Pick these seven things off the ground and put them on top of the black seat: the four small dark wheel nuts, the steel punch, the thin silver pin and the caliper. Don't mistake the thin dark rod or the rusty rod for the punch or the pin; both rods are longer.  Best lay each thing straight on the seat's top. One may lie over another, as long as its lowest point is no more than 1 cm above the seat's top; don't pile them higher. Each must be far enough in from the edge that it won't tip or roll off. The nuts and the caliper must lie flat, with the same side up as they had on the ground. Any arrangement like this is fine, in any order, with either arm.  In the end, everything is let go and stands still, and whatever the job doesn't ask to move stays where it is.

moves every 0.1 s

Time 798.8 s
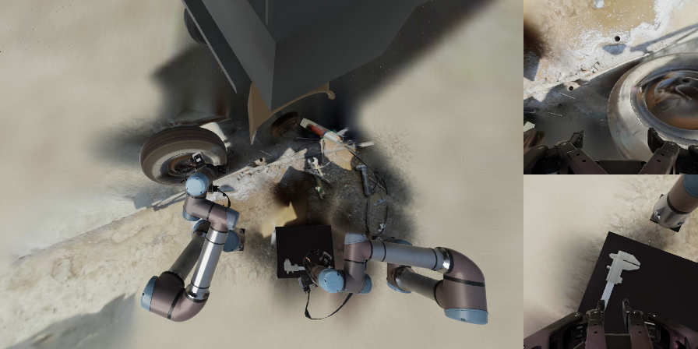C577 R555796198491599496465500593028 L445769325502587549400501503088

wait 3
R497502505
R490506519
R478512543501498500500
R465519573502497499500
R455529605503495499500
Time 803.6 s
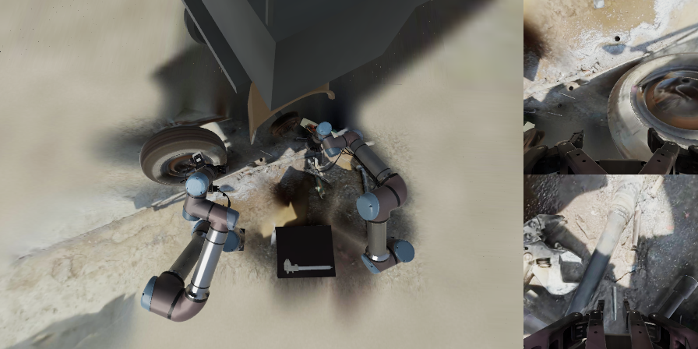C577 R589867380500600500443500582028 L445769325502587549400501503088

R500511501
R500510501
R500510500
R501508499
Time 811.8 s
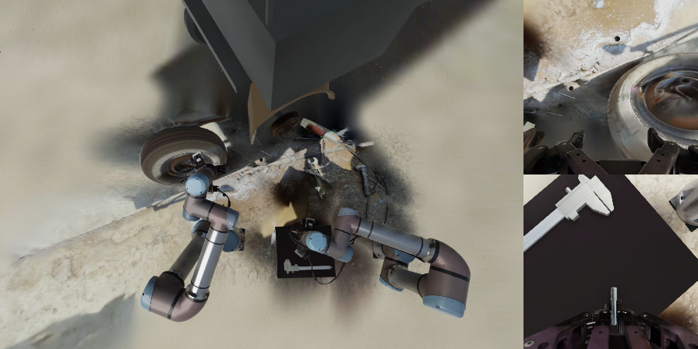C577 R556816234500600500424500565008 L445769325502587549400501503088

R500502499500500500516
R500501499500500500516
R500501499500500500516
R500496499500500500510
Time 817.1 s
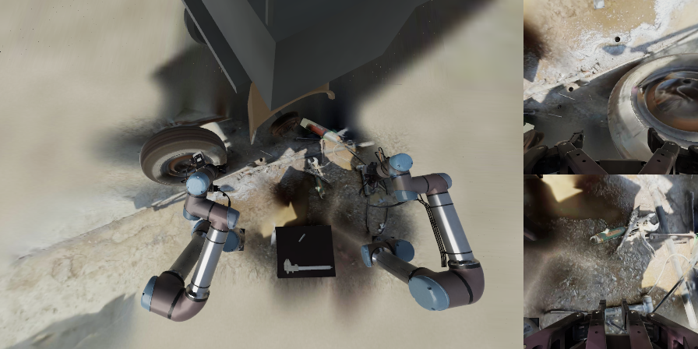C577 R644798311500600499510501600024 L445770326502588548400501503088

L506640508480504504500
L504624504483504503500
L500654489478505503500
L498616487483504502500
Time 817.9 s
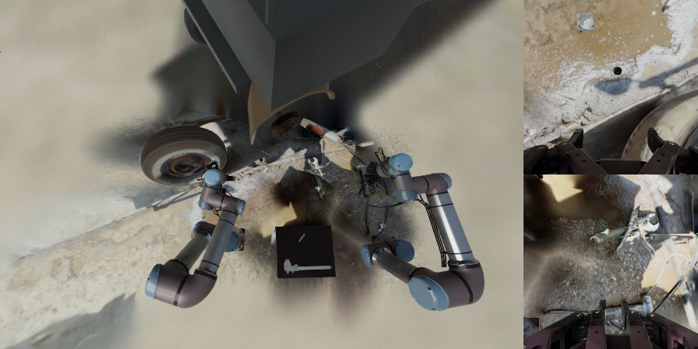C577 R644798311500600500510500600024 L445834320500598519401498510088

L487607441483503500500
L486602434483503500500
L487587437485502500500
L490562452488502500500
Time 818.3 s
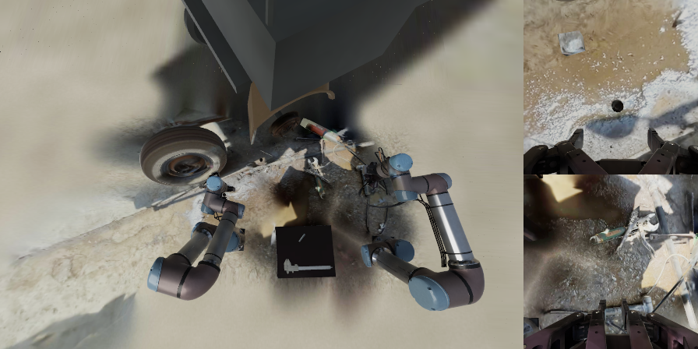C577 R644798311500600500510500600024 L442858306500600505401499513088

L494538469493501500500
L497520483496501500500
L498510491
L499505496
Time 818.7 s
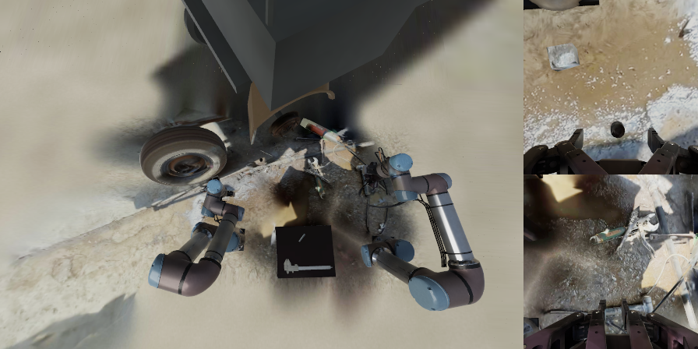C577 R644798311500600500510500600024 L441864301500600500401500514088

L499502498
hold
hold
hold
hold
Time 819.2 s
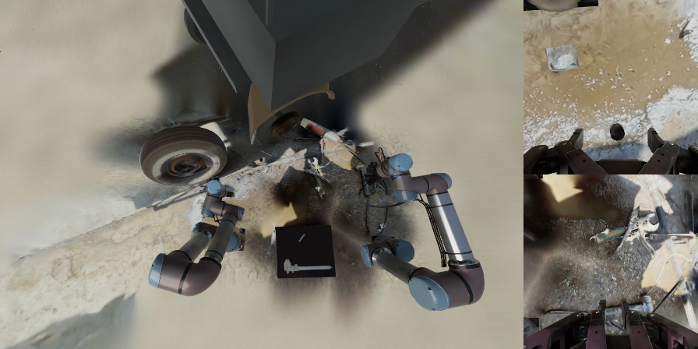C577 R644798311500600500510500600024 L441865300500600500401500514088

L499502503500500500460
L498505505500500500460
L497505506500500500460
L498507506
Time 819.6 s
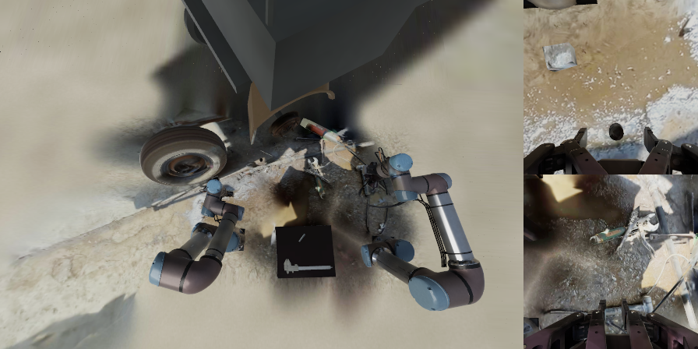C577 R644798311500600500510500600024 L440866301500600500401500514079

L498508504500500500462
L499509503500500500479
L500510502500500500493
L500509500500500500493
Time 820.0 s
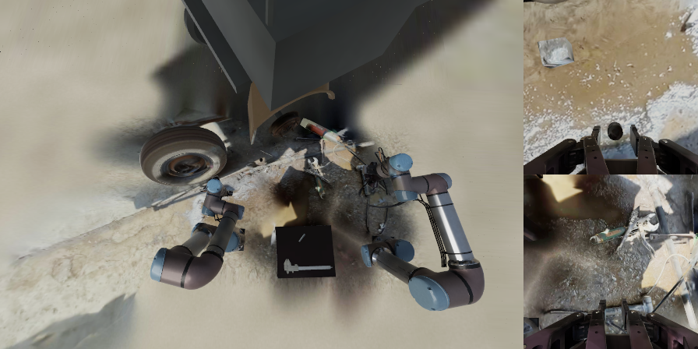C577 R644798311500600500510500600024 L440868302500600500401500514042

L500507500
L500505500
L500504500500500500460
L500502500500500500460
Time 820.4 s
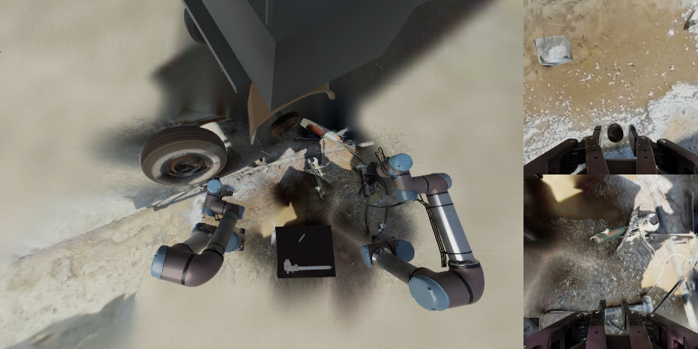C577 R644798311500600500510500600024 L440869302500600500401500514041

L500501500500500500460
hold
L500500500500500500470
L500500500500500500481
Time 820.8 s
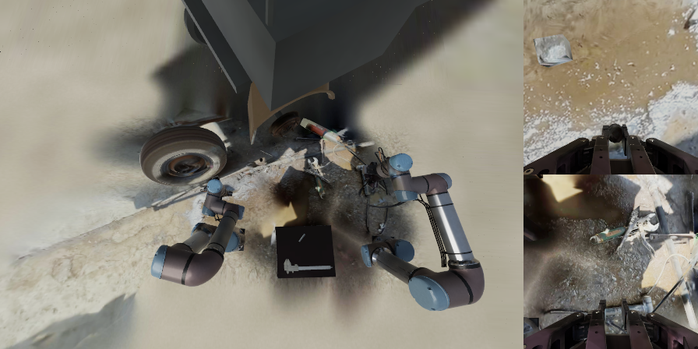C577 R644798311500600500510500600024 L440870302500600500401500514020

L500500500500500500481
L500500500500500500481
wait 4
L500495500
L500490500
L501486500
L502483500500502500490
L502487500
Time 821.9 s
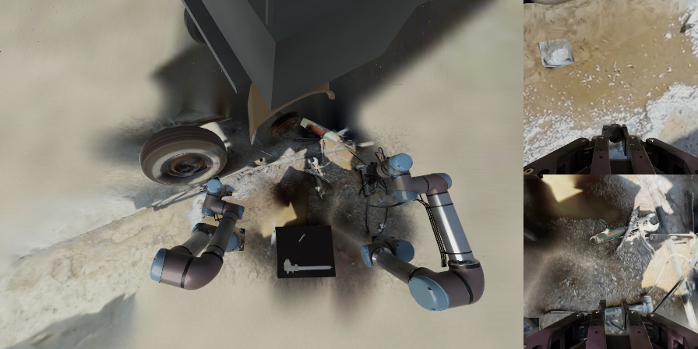C577 R644798311500600500510500600024 L440867302500600500401500514020

L502491500
L501494501
L501496501
L501498501
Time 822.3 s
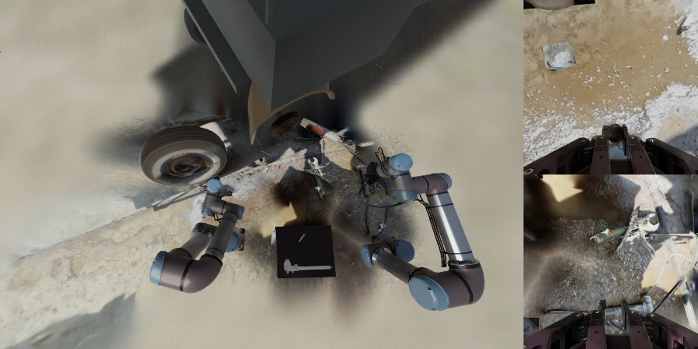C577 R644798311500600500510500600024 L440865301500600499401500515019

hold
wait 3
L503498501
L512494504501504499490
L526486508501508499490
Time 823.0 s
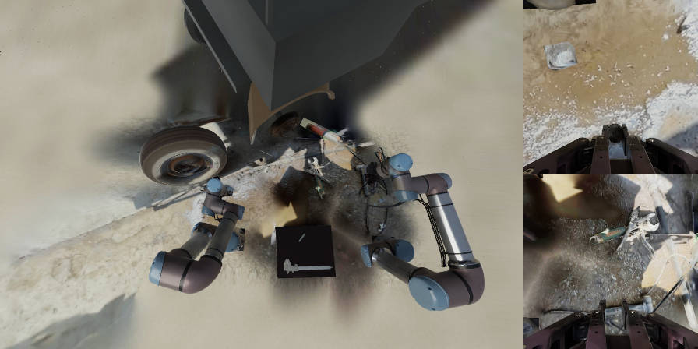C577 R644798311500600500510500600024 L441865302500600500401500517019

L543476511501514499490
L561466512501520498490
L578455508502525498490
L592446501502530497490
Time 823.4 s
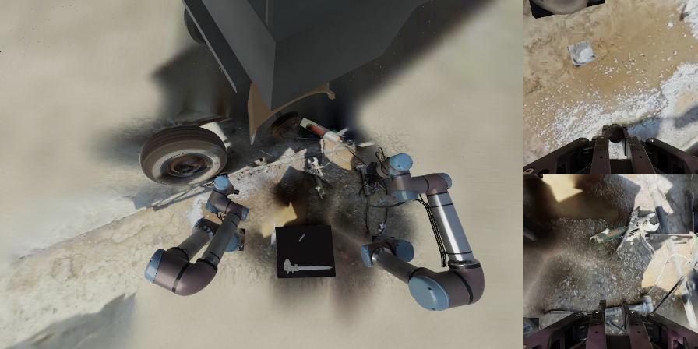C577 R644798311500600500510500600024 L455857305501600501405501531019

L602438489502534497490
L607431475501537496490
L582445476501529497490
L579442464500531497490
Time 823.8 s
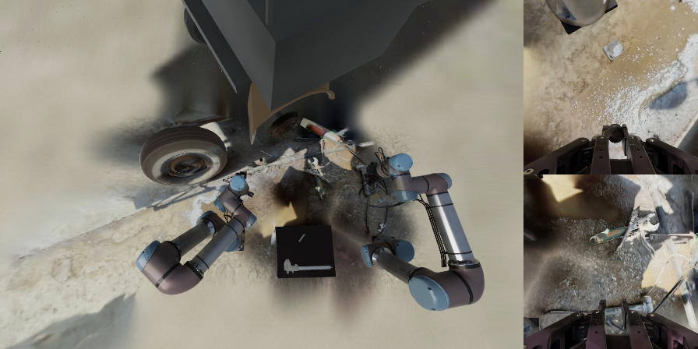C577 R644798311500600500510500600024 L479842301505600501418503557019

L574439452500532496490
L572433439500535496490
L566430429500537496490
L554431423499538496490
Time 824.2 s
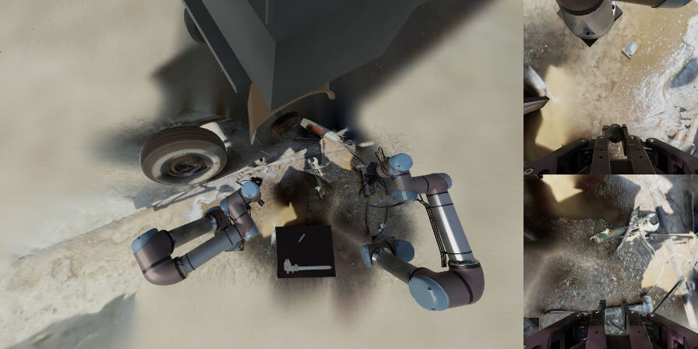C577 R644798311500600500510500600024 L495829290508600500434505575019

L541435423499536496490
L527441428499533497490
L516450437499528497490
L507460449499523498490
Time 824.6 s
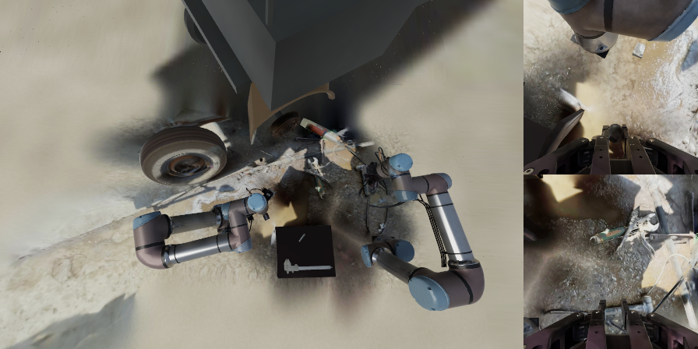C577 R644798311500600500510500600024 L505812270510599496461507592019

L502471463499517498490
L500482476499511499490
L499490487500506499490
L500495493500503500490
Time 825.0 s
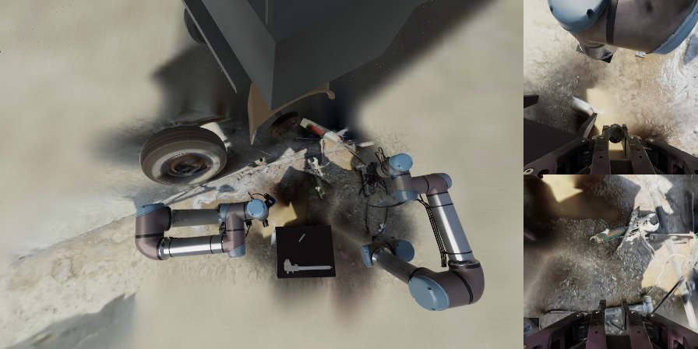C577 R644798311500600500510500600024 L505807263511599495472508596019

L500498497
hold
hold
hold
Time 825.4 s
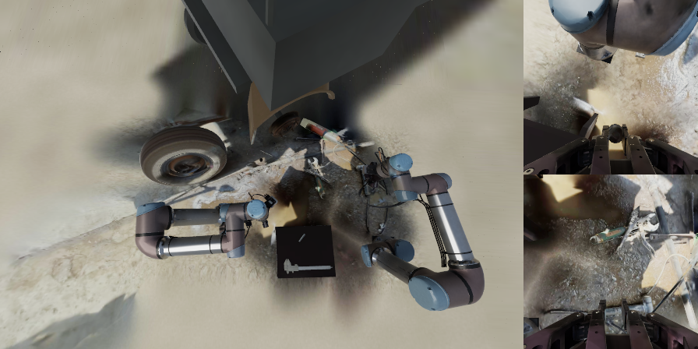C577 R644798311500600500510500600024 L505806263511599495473508596019

L506500497500502501490
L522501489500506502490
L544502475501512503490
L568505456502519505490
L585509435504524506490
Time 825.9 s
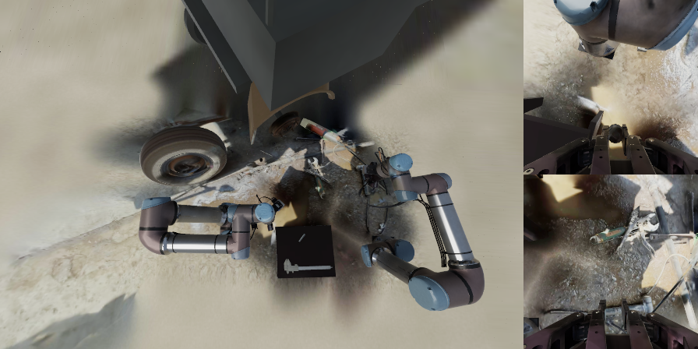C577 R644798311500600500510500600024 L511806259509599494479507597019

L592514415505528507490
L572512428504522505490
L565515421505522505490
L553516423504520504490
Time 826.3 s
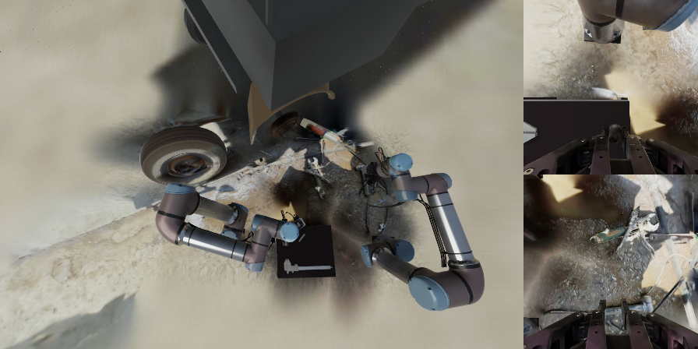C577 R644798311500600500510500600024 L533809239502600497501503600019

L542515433504517503490
L528512451503512502490
L517508469502507501490
L509504483501504500490
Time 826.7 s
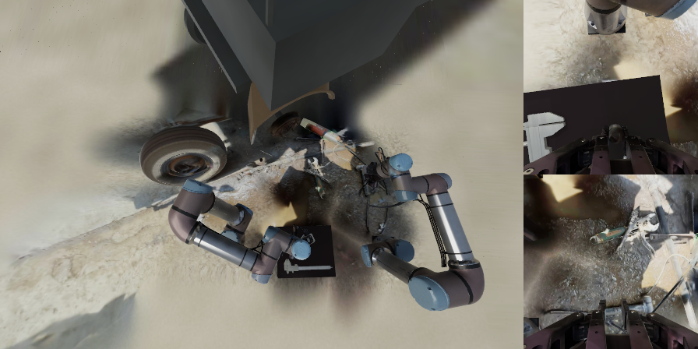C577 R644798311500600500510500600024 L540812226500600500513500599019

L505502492
L502501496
L501501498
hold
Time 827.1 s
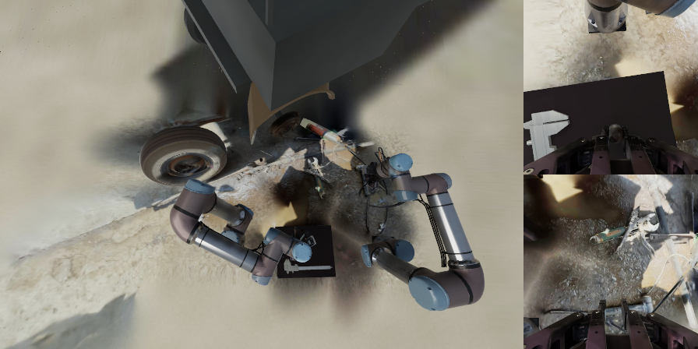C577 R644798311500600500510500600024 L541813224500600500514500599019

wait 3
L500505501
L500509501
L500509501
L500508501
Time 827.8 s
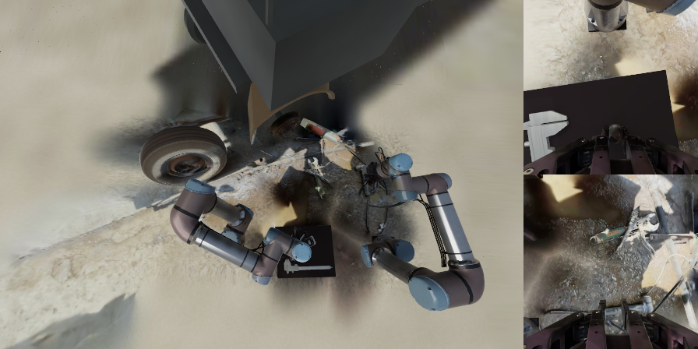C577 R644798311500600500510500600024 L541814224500600500514500599019

L500505500500500500516
L500503500500500500516
L500501500500500500516
L500500500500500500516
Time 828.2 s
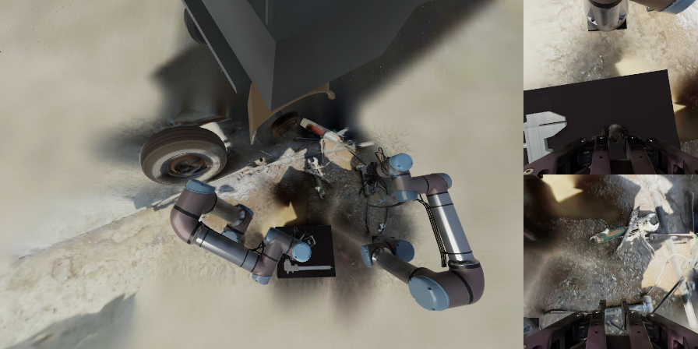C577 R644798311500600500510500600024 L541815225500600500514500599020

L500493500500500500516
L500487500
L500474506500494496505
L500463512499488492505
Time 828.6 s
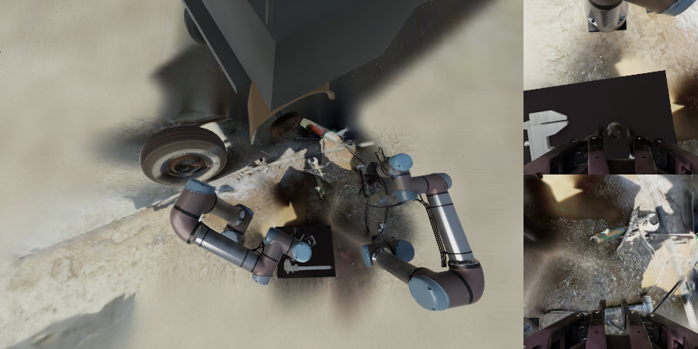C577 R644798311500600500510500600024 L541813225501600500513500599035

L501455518499482488505
L501450522499479486505
L500460518500483489500
L500472513500488492500
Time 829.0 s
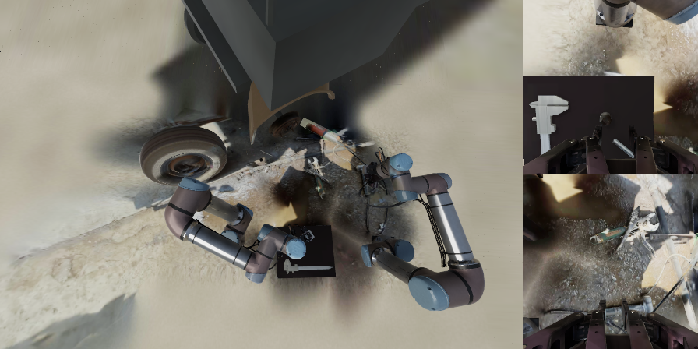C577 R644798311500600500510500600024 L542802229511599501498500600040

L500483507500493495500
L500491504500496497500
L500495502
L500497501
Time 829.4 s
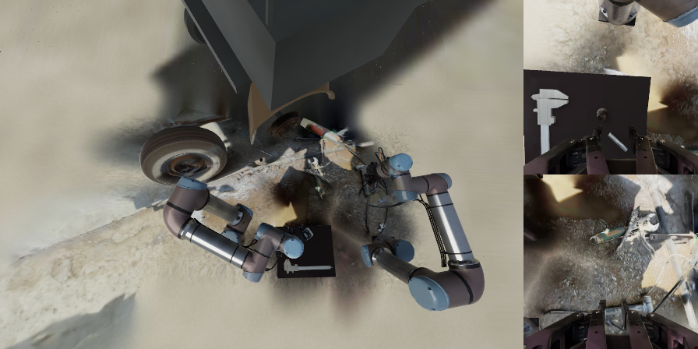C577 R644798311500600500510500600024 L542800231514599501493500600040

L500498500
hold
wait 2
L502502502
L507505509500497500500
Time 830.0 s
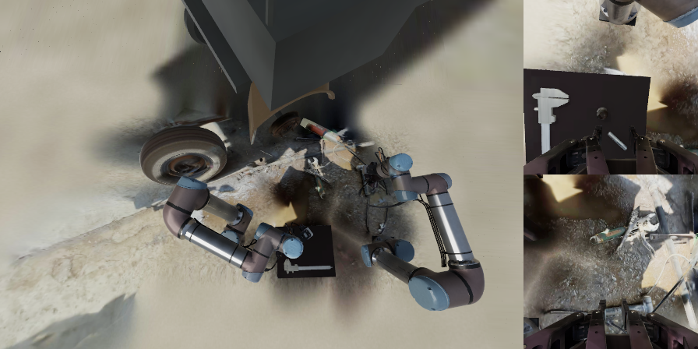C577 R644798311500600500510500600024 L542799231514599501492500600040

L516511520500493499500
L527519534500488499500
L535528552500483498500
L541536572500478497500
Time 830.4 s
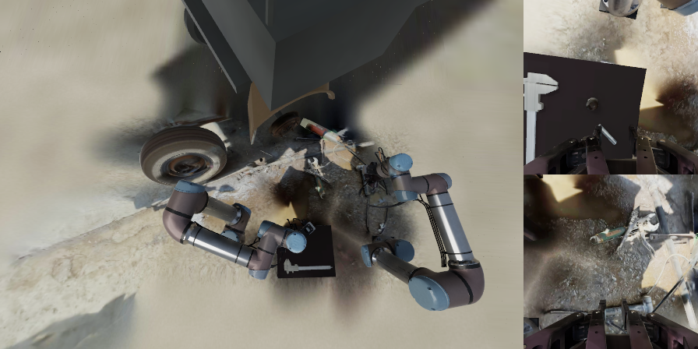C577 R644798311500600500510500600024 L548803238515599502484500599040

L542545593500474496500
L537553615501470496500
L526543595501476497500
L516549610501474497500
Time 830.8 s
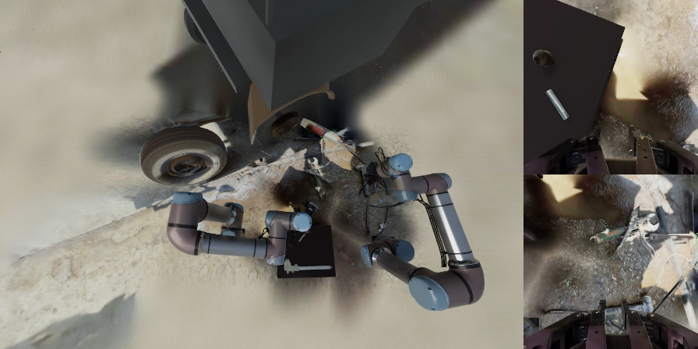C577 R644798311500600500510500600024 L557813261518598506462501593040

L503555625502472497500
L498545602501478497500
L484553619502474497500
L467559632502472497500
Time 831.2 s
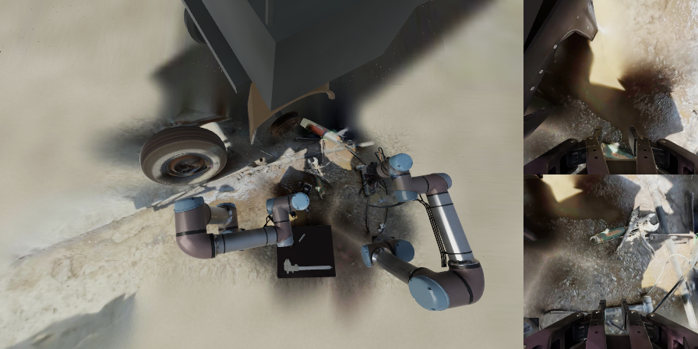C577 R644798311500600500510500600024 L559823284519598511446501584040

L468549607502477497500
L451556618503474497500
L459542586502481498500
L441549597503478498500
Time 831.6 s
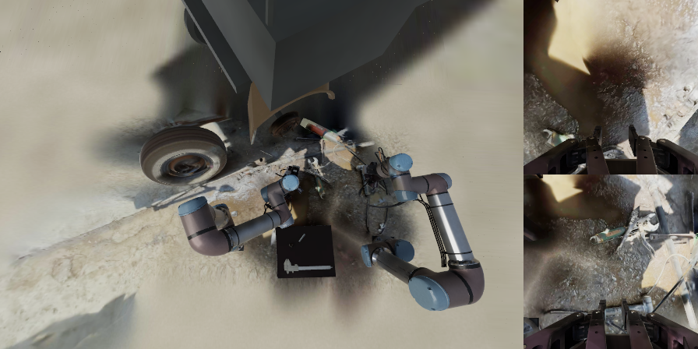C577 R644798311500600500510500600024 L549837315518597517428501570040

L424554603503476498500
L434545583502480499500
L420549586503478499500
L410550581503478499500
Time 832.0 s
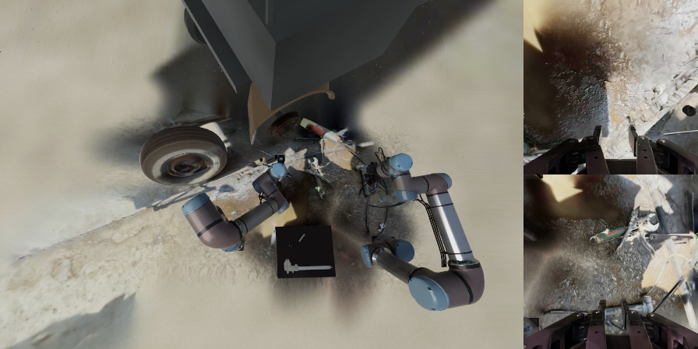C577 R644798311500600500510500600024 L536846335516596522418501557040

L427540562502482500500
L421540558502482500500
L423537549502484500500
L427534542502485500500
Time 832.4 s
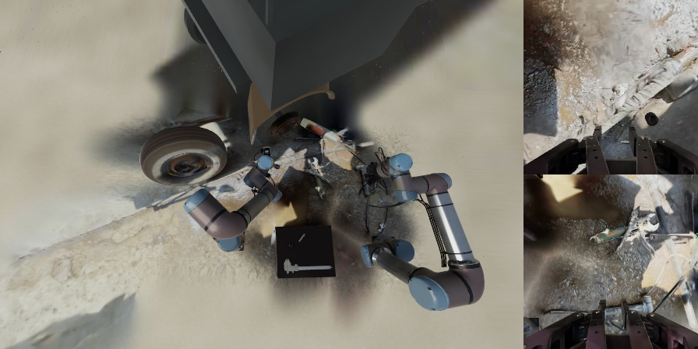C577 R644798311500600500510500600024 L517856351513596526410500543040

L440528531502488500500
L458520520501492500500
L474512511501495500500
L486507505
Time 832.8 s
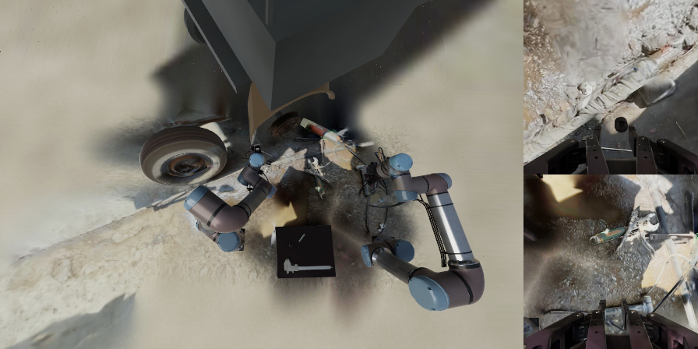C577 R644798311500600500510500600024 L504862359511595529406500534040

L493505502
L496503500
L497503500
L498502500
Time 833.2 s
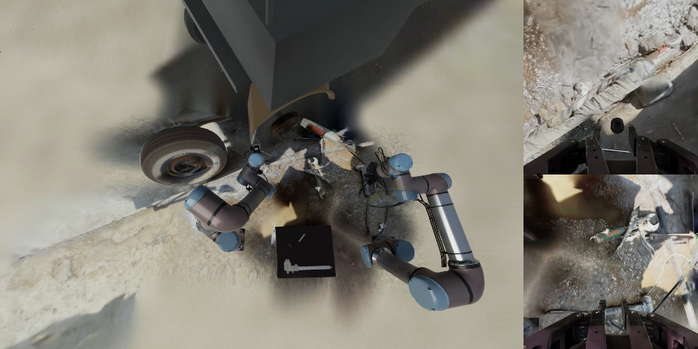C577 R644798311500600500510500600024 L503863359510595529406500534040

hold
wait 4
L500503503
L500506505
L500508508
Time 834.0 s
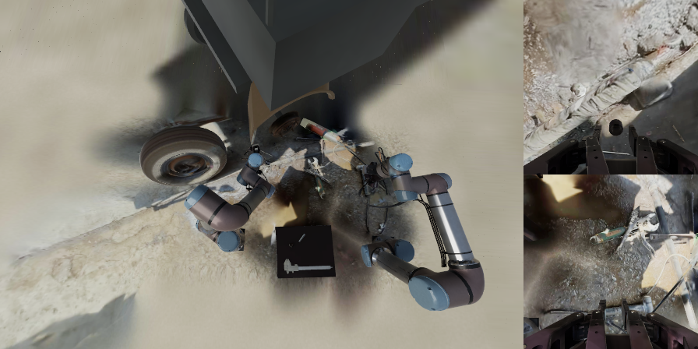C577 R644798311500600500510500600024 L502864360510595529406500534040

L500507508
L500508507
L501509505
L501509504
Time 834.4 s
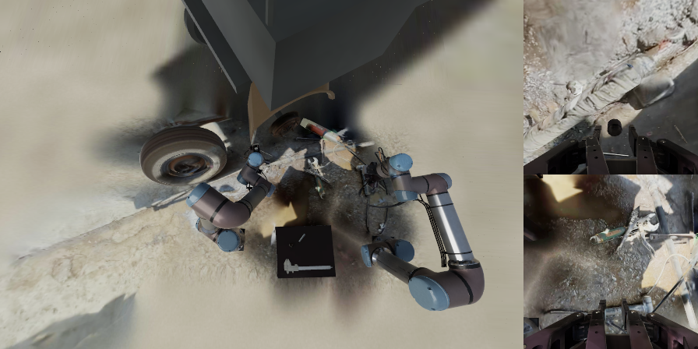C577 R644798311500600500510500600024 L502866361510595529406500534040

L501509504
L501508503
L501506503
L501504502
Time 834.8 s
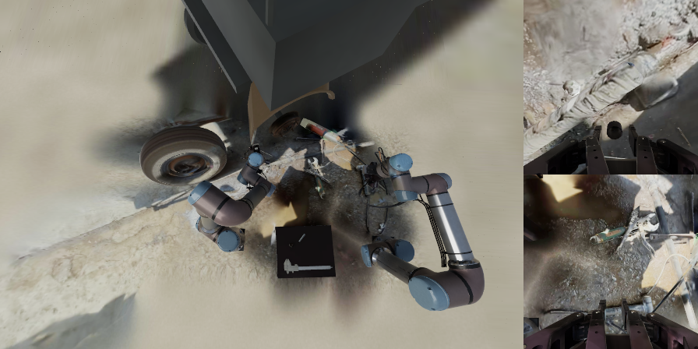C577 R644798311500600500510500600024 L502868362510595529406500534040

L501502501500500500460
L501501501500500500460
L501500501500500500460
hold
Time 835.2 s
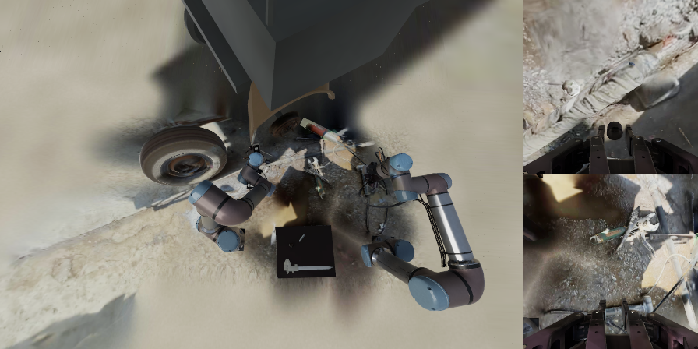C577 R644798311500600500510500600024 L502869362510595529406500534026

L501500501500500500470
L501500500500500500479
L500500500500500500479
L500500499500500500479
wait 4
L499495499
L499490498
L499486497500501500490
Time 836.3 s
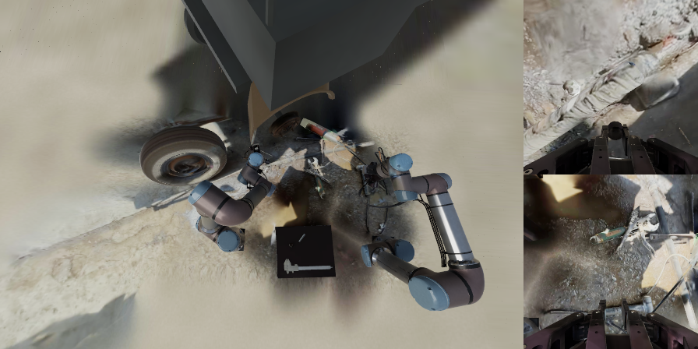C577 R644798311500600500510500600024 L502868362510595529406500534021

L500483498500502500490
L501487498
L501491499
L501494500
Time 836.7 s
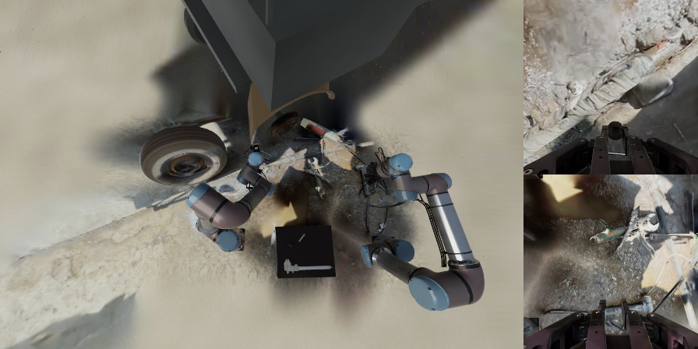C577 R644798311500600500510500600024 L502865361510595529406500535021

L501496501
L501497501
L501498501
hold
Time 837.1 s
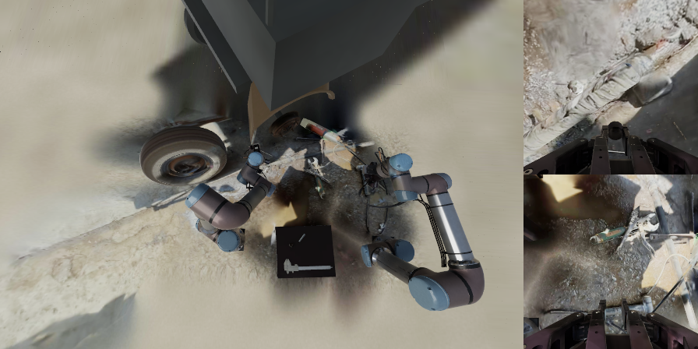C577 R644798311500600500510500600024 L502864361510595529406500535021

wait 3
L506497497500502500490
L522487489500506499490
L546473476501513499490
L571456457501520499490
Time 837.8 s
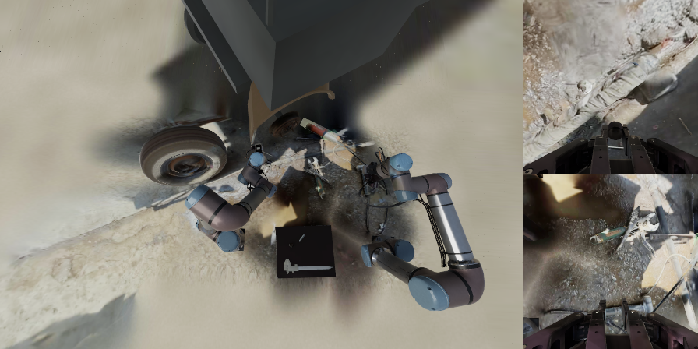C577 R644798311500600500510500600024 L505862360512595529408500538021

L594440435502528498490
L578450443501524499490
L586441424502529498490
L589434404502533498490
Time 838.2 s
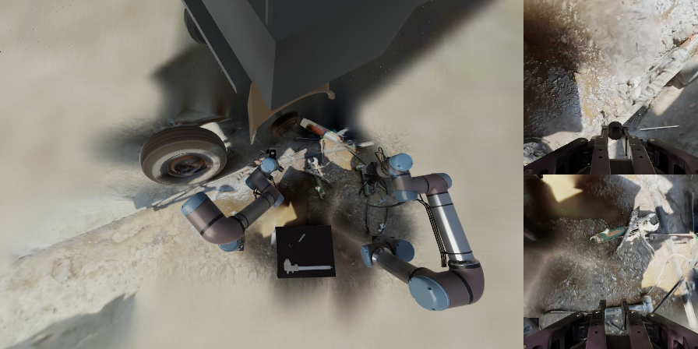C577 R644798311500600500510500600024 L528848344520594526419501559021

L570446419502528498490
L572438399502532498490
L549455423501524498490
L550448404501529498490
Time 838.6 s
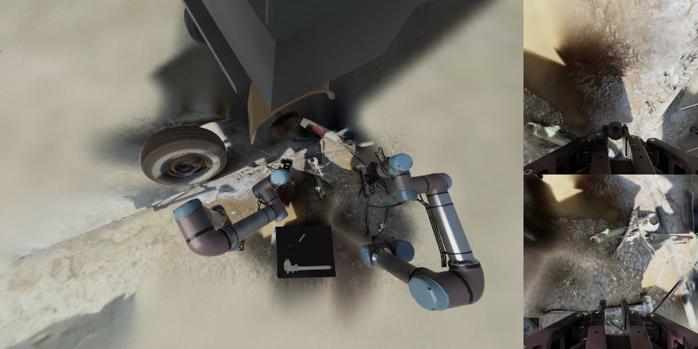C577 R644798311500600500510500600024 L545833322528593522436501577021

L545443388501533498490
L534454407501527498490
L528451397501530498490
L519453396501530498490
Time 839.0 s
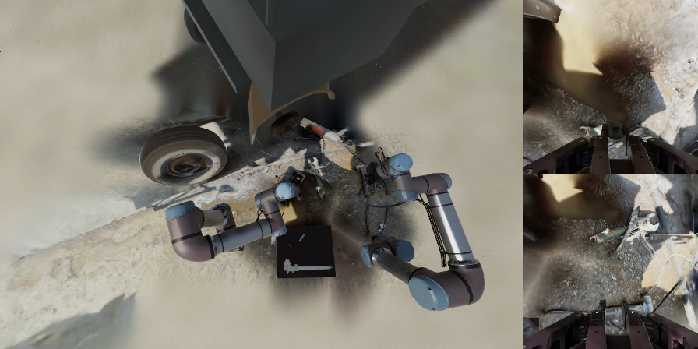C577 R644798311500600500510500600024 L554822301534593516454501589021

L512455397501531498490
L505460407501528498490
L500470428501522498490
L498481452500515499490
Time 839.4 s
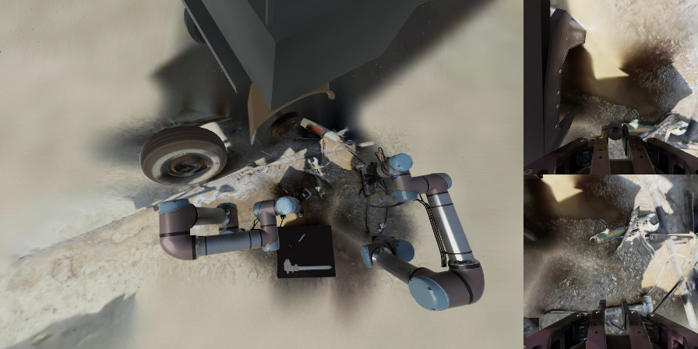C577 R644798311500600500510500600024 L557810276539592507479501598021

L497490472500509499490
L498496486500504500490
L499499493
L499501497
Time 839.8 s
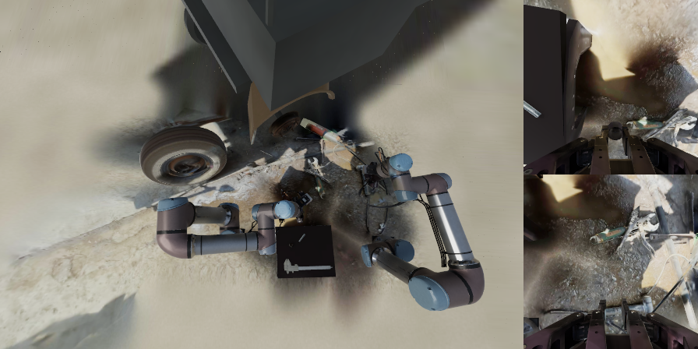C577 R644798311500600500510500600024 L556808271540592505484501599021

L499502499
hold
hold
hold
